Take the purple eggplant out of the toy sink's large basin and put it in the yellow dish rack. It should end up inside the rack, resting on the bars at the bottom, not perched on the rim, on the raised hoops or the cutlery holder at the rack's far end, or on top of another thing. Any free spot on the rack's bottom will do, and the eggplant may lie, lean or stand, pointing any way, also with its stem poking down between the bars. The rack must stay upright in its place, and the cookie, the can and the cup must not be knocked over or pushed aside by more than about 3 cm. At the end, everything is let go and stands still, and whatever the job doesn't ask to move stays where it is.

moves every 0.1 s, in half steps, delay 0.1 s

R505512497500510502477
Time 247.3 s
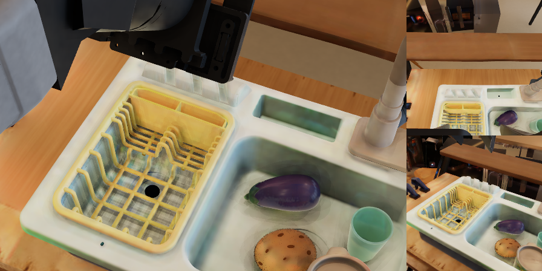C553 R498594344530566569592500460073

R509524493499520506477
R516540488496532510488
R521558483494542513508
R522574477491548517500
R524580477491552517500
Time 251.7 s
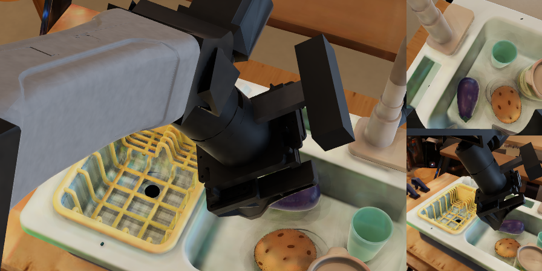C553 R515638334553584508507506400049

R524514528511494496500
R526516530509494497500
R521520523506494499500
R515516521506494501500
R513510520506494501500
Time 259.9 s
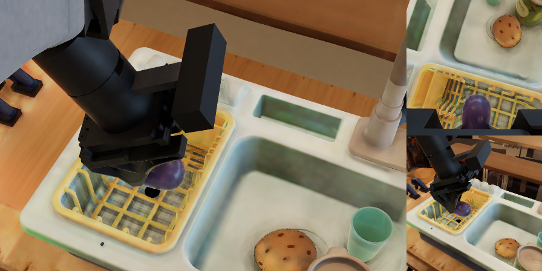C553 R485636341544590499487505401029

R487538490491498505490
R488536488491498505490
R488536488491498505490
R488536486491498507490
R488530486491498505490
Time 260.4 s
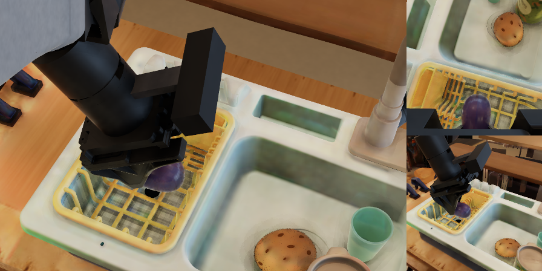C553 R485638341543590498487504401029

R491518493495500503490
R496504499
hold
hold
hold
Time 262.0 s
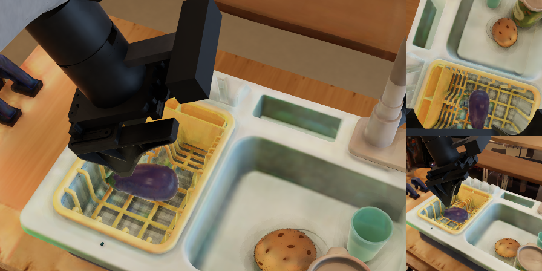C553 R483627342542591497487502401051

R490444476
R494476471494502501500
R497484477
R498484488
R499484492
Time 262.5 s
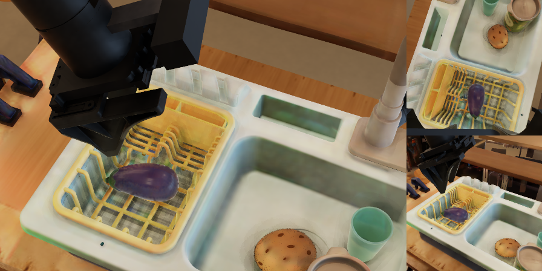C553 R482620341541591495487500401051

R499484496
R498484500
R500488502
R499492504
R499496506
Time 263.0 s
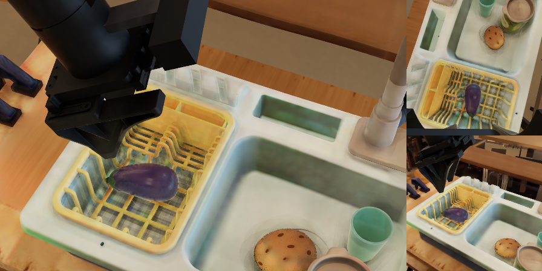C553 R481618339541591495487500401051

R499498504
hold
hold
hold
hold
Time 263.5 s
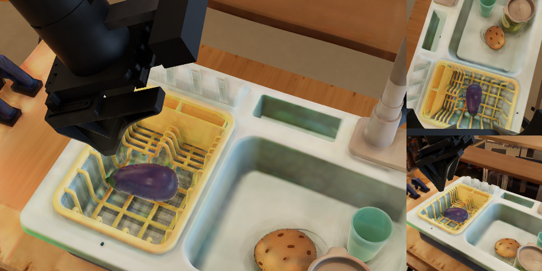C553 R481617340541591495487501401051

hold
hold
hold
hold
hold
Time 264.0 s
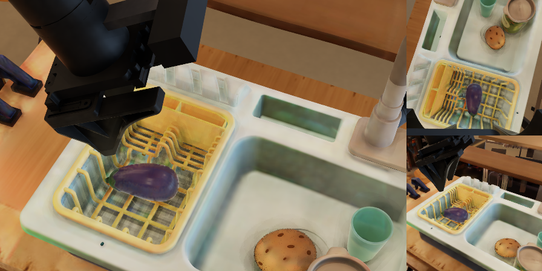C553 R481617340541591495487501401051

hold
hold
hold
hold
hold
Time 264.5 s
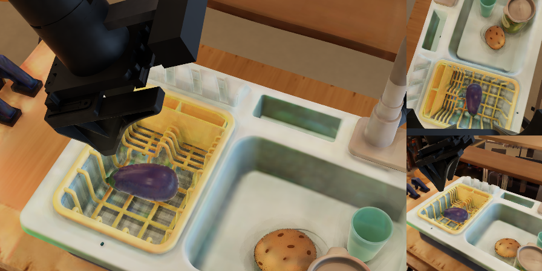C553 R481617340541591495487501401051

done
